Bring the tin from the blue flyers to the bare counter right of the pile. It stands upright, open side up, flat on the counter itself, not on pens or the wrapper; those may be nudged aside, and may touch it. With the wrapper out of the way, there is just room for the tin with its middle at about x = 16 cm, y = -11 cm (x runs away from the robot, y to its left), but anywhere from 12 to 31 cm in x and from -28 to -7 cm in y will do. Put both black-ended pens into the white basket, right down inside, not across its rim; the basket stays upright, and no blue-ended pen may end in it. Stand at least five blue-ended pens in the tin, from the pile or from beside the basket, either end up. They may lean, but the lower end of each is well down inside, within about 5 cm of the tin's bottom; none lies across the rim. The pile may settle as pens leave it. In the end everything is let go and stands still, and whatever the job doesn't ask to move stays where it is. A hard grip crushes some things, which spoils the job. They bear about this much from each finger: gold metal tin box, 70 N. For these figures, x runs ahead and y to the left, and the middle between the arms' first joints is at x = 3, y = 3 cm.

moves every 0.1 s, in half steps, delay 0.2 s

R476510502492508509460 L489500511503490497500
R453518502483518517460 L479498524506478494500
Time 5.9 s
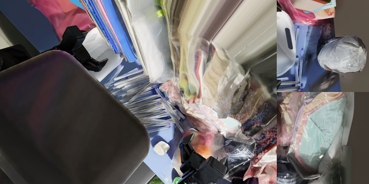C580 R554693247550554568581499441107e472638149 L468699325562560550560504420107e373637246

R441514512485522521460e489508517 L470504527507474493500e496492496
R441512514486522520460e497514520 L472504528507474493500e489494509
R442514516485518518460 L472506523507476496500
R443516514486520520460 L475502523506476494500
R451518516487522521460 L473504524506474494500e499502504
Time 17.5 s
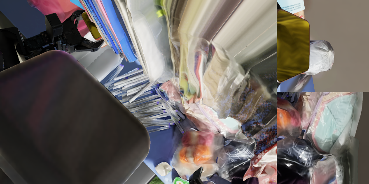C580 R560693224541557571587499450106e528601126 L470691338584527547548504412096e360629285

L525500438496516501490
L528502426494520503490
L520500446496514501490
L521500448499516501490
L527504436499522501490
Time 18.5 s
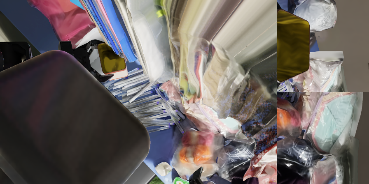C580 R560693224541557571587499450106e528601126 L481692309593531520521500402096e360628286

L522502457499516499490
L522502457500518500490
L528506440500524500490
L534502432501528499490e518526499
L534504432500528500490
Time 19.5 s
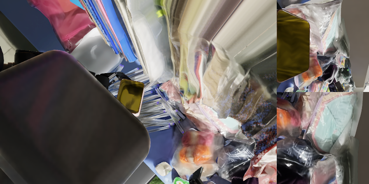C580 R560693224541557571587499450106e528601126 L495694278592532479478500403096e368639289

L535504433499528499490
L534504432500528500490
L535502433501526499490
L535506433500526497490
L535512433499526499490
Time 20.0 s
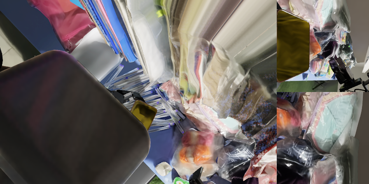C580 R560693224541557571587499450106e528601126 L503696261585532457455499411096e377647290

L534514435500526500490
L524508459501516499490
L522522466501512499490
L522542457500516500490
L525546452500516500490
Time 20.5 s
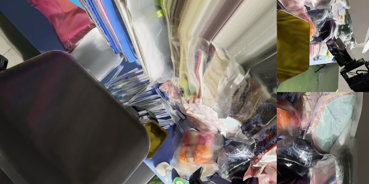C580 R560693224541557571587499450106e528601126 L510699247575531442439500421096e388655289

L521534467500512500490
L513534479500508500490
L508536489
L504536490
L506528491500504500490
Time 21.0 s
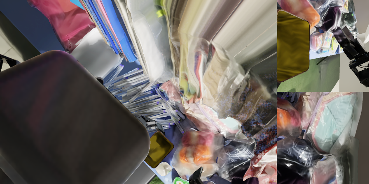C580 R560693224541557571587499450106e528601126 L514709239569531435431500427096e398660287

L504522493
L504518493
L503514494
L501512496
L501512499
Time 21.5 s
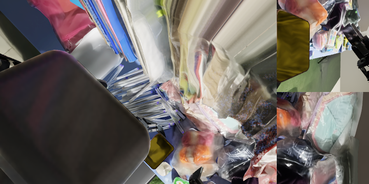C580 R560693224541557571587499450106e528601126 L515715237568531434430499428096e401661286

L500514497
L501514499
L501508499
hold
hold
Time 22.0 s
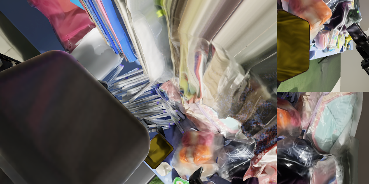C580 R560693224541557571587499450106e528601126 L515717237568531434430500428096e402662285

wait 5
L499506499
L499508499
L497512500
L500500500
L500500500500500500490
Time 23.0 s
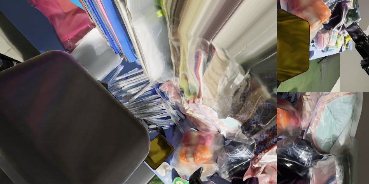C580 R560693224541557571587499450106e528601126 L515717237568530433430500429096e403662285

hold
hold
hold
hold
L500502500500500500514
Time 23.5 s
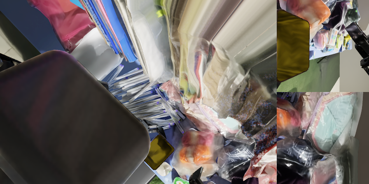C580 R560693224541557571587499450106e528601126 L516717237568530433430500429096e403662285

L500502500500500500511
L500500500500500500510
hold
hold
hold
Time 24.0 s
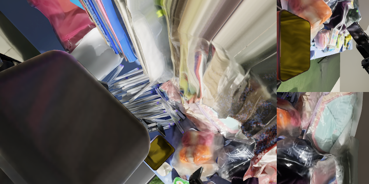C580 R560693224541557571587499450106e528601126 L515717237568530433430500429107e402661286

hold
L480486520
L462474538
L451472550
L465478533
L469486540501490510500
L466486554503480520500
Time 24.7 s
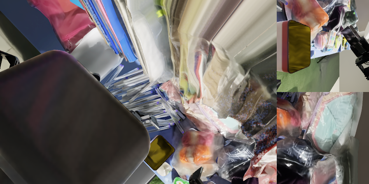C580 R560693224541557571587499450106e528601126 L509712244568530433430501429107e396659290

L471488547504482516500
L478490540504480516460
L480496545504474524460
L479494550504472527460
L479494550504472524460
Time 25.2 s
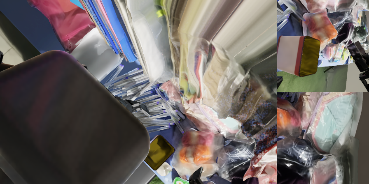C580 R560693224541557571587499450106e528601126 L503711256573543446443494418090e385653292

L479496550504470524463
L480496551506470525474
L482494550506472525489
L483494548504470524500
L483498548504470524500e508512458
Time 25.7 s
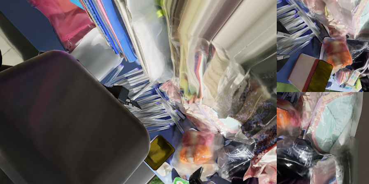C580 R560693224541557571587499450106e528601126 L497711270570565471472488405031e380650287

L482500547504470524500
L483502548506470525500
L483504545506470525500
L487506547506470523500
L487508544506470523500
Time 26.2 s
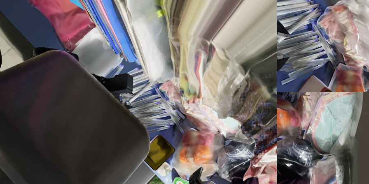C580 R560693224541557571587499450106e528601126 L492712281559580490499489401031e383653279

L487510541506472523500
L490508535504476518500
L493508530503480514500
L494512520501486510500
L496516513501492507500
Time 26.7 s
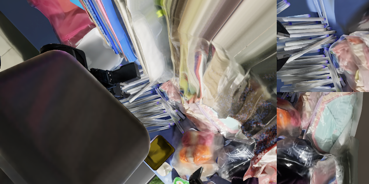C580 R560693224541557571587499450106e528601126 L488715292541591508525497403031e395659269

L493516510501494507500
L494514509500494506500
L497512508500494506500
L494512509500494506500
L496512507500494506500
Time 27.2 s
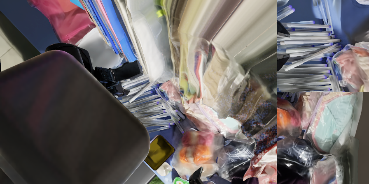C580 R560693224541557571587499450106e528601126 L487718294536593511531499405031e399660267

L494510506500496506500e500502517
L496506501e497502520
L494504514
L499502504
L497502503
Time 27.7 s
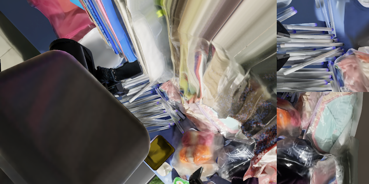C580 R560693224541557571587499450106e528601126 L487719295534593512534500406031e399661269

L496502507e501500493
Le503500489
Le501500487
Le501500487
Le503500486
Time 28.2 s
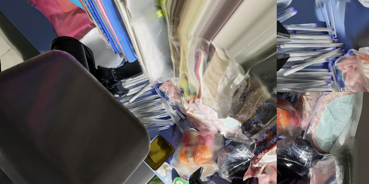C580 R560693224541557571587499450106e528601126 L486720295534593512534500406031e399661270

Le501500484
Le501500484
Le503500483
L497504500
L494508500500502500500
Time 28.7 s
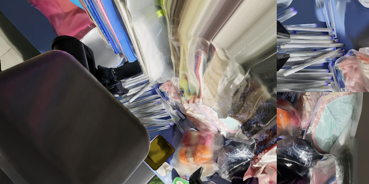C580 R560693224541557571587499450106e528601126 L486720295533593512534500406031e399661271

L493510499
L494508494
L499508493
L500508494e492498517
L499510496e490498521
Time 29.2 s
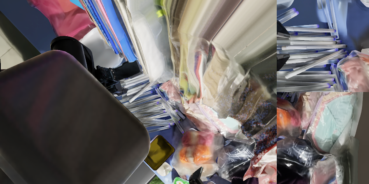C580 R560693224541557571587499450106e528601126 L485721296533593512533500406031e398660272

L497510508
L500508503
L501508499
L501508496
L501508499
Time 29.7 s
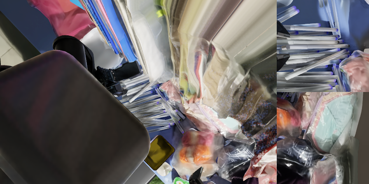C580 R560693224541557571587499450106e528601126 L485724295533594512533500406031e396660274

L500500500
L500500500
L500498500
hold
hold
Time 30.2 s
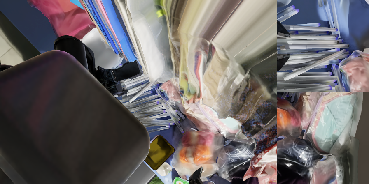C580 R560693224541557571587499450106e528601126 L485724296534593512533500406031e396660275

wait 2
L500500503
L497502508
L494502514
L494502517
L494502517
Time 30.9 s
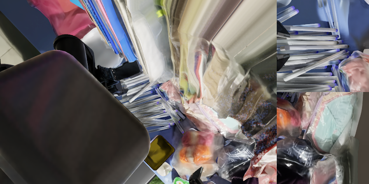C580 R560693224541557571587499450106e528601126 L485724296534593511533500406031e396660276

L494502517e487494527
L503486511501500499500e493496524
L510472513504498496500
L535474507504498490500
L547486507504500490500
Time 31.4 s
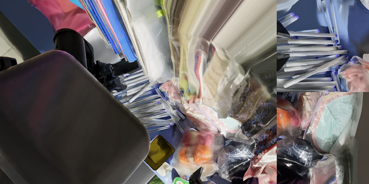C580 R560693224541557571587499450106e528601126 L485722300535593512533500406031e396660280

L547494507503500492500
L527496504
L520498503501500496500e504500524
L521498504503500494500e502498530
L520500508
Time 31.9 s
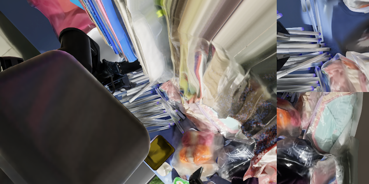C580 R560693224541557571587499450106e528601126 L493719300540590513534499406031e399661281

L517500503
L516498501501500496500
L516498501e500498520
L513500501e502498524
L513500507501500499500
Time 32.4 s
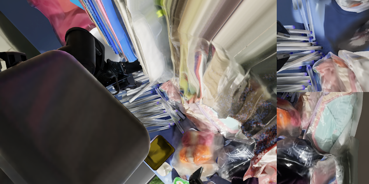C580 R560693224541557571587499450106e528601126 L498719301543589515534499406031e401661284

L510500504
L504500501
hold
hold
hold
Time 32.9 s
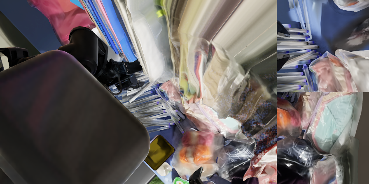C580 R560693224541557571587499450106e528601126 L500719302544588515534499406031e401661287

hold
L508518503503500500490
L516536504503500500490
L508536500500502500493
L503526500
L499514501501500501479
L500504500501500501479
L500500500500500500485
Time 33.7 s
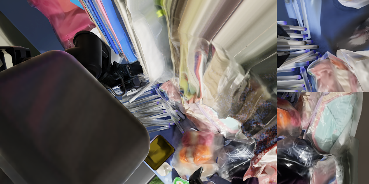C580 R560693224541557571587499450106e528601126 L502725302545588516534500406018e402661289

L500500500500500500485
L500500500500500500485
L493486499
L489470497
L475458492
L463452486e462488496
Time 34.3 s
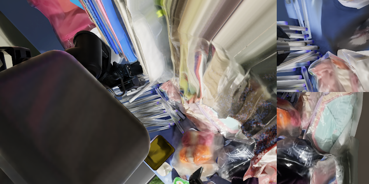C580 R560693224541557571587499450106e528601126 L501724302544588516533501406015e402661289

L472472489e472490503
L489492500
hold
hold
hold
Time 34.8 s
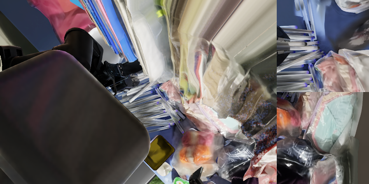C580 R560693224541557571587499450106e528601126 L496717300544588516533501406015e397659288

L479460504
L458424509
L445434524
L441464531e436462530
L436480530e429452546
L435492537
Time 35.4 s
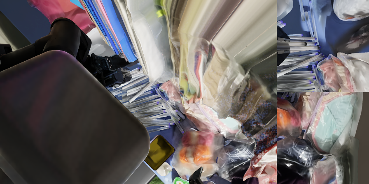C580 R560693224541557571587499450106e528601126 L488706302545588515533500406015e391657287

L434498536
L431502536
L431506533
L429512534
L431514530
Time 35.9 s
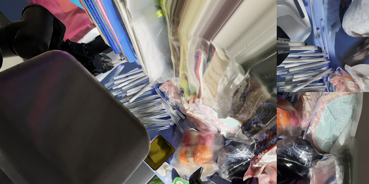C580 R560693224541557571587499450106e528601126 L472704312545588516534500406015e373641296

L451534519
L469552509
L480554500
L486544500
L492528500
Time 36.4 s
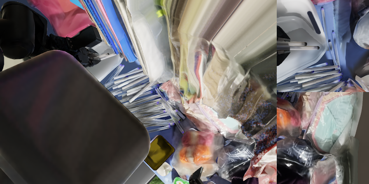C580 R560693224541557571587499450106e528601126 L462712317545588517534501406015e365631298

L496522499
L500522500
L499522499
L500516500
L500514500
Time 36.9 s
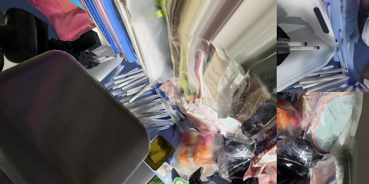C580 R560693224541557571587499450106e528601126 L461718317544588516533501406015e365632298

L500514500
L500514500
L500514500
L500508500
hold
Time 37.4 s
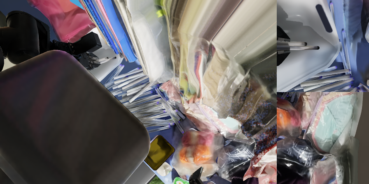C580 R560693224541557571587499450106e528601126 L461721317544588516533501406015e366633298

hold
hold
L501502499499500499514
L500502500499500499513
L500500500499500501511
hold
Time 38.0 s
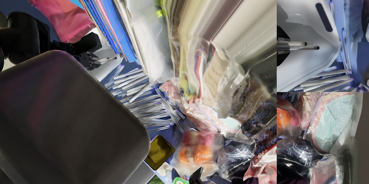C580 R560693224541557571587499450106e528601126 L461722317545588516534500406024e366633298

L503498503
hold
hold
L503452497
L506404494
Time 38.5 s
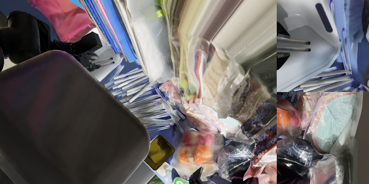C580 R560693224541557571587499450106e528601126 L461722317544588516534500406027e366633298

L530412487501496499489
L545448474500490503489
L556464469499490501492
L568476469499490499500
L569494464499488501500
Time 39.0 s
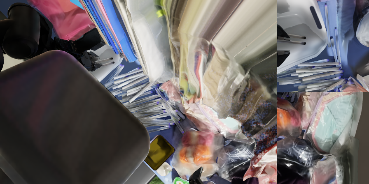C580 R560693224541557571587499450106e528601126 L465707312540590516538500408018e369638294

L572504459494488503500
L554502471494492500500e555540493
L554504477496490501500e551528505
L554512477499488507500
L572512464496488504500
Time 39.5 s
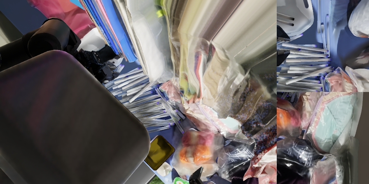C580 R560693224541557571587499450106e528601126 L480706304537591518548499412017e387655285

L551508474496492501500e548520500
L552512481494490503500e545514517
L554520491499488507500
L564518484496488504500
L554514488496490504500
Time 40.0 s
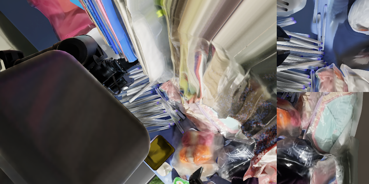C580 R560693224541557571587499450106e528601126 L493709299530593520557499418017e402662284

L541516493497492503500e535504524
L531516494497494503500e520500534
L518516499500496503500
L518512499
L516510496499498501500
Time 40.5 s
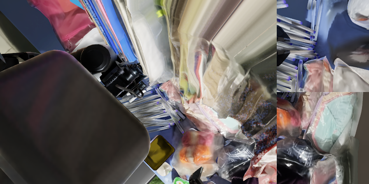C580 R560693224541557571587499450106e528601126 L503713297525595520564499423017e413664285

L514510497
L513508499500498503500e509498525
L510508499e506496528
L508508500501498501500
L508508500
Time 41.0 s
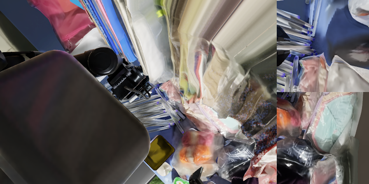C580 R560693224541557571587499450106e528601126 L507716296524595520566499425017e416664287

L506504497
Le501498513
Le500498514
hold
hold
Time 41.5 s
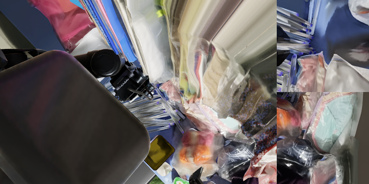C580 R560693224541557571587499450106e528601126 L508717296523595520567499426017e417664288

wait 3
L500520500501502501500
L500538500
L500536500
L500524500
L500512500500502500483e500498514
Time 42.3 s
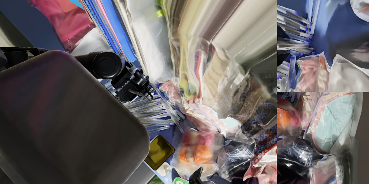C580 R560693224541557571587499450106e528601126 L508721296523595520566500425017e417664290

L499504501500502500483e500498514
L500500503500500500492
L501500499500500500493
L501500499500500500493
L501500499500500500493
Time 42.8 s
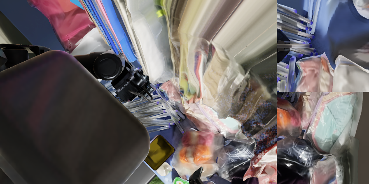C580 R560693224541557571587499450106e528601126 L508723296523595520566500425007e416664291

L490482490
L477464480
L473466476
L476480479
L479488482
L484490485
L487492487e486496506
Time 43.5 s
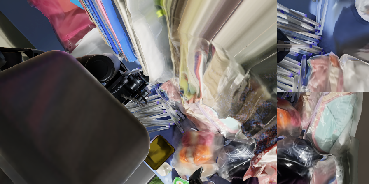C580 R560693224541557571587499450106e528601126 L503717292523595520566500425007e412663289

L489492489e487496507
L489494492
L491494492
L490494490
L491494492
